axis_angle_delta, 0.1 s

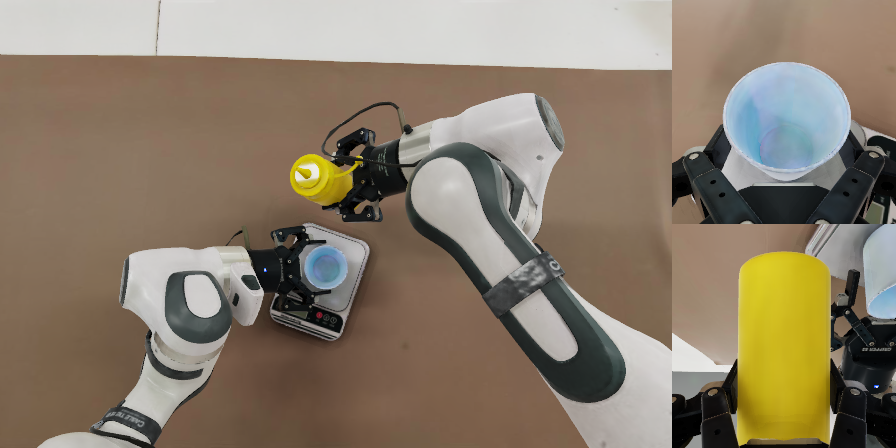R 616 5 192, -6 71 -70, -100 -8 0, 64. L 492 4 75, 9 -81 -58, -99 -11 -1, 88. Camera 458 2 872, 14 -2 -99, 1 -100 2

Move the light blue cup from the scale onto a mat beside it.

right rotation: 0.64 -0.60 0.48 0.1; gripper: 2.4
left position: -0.3 0.1 0.1; rotation: -0.82 0.50 -0.27 0.3
